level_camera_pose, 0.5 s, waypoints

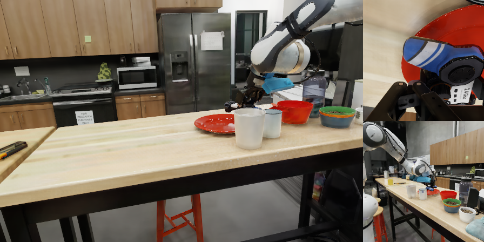R 247 224 907, -25 89 38, -84 -1 -54, 60. Camera 307, -2 28 96, 100 6 0
R562556477475589538416499446060

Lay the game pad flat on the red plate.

R544567478469591527435500424021
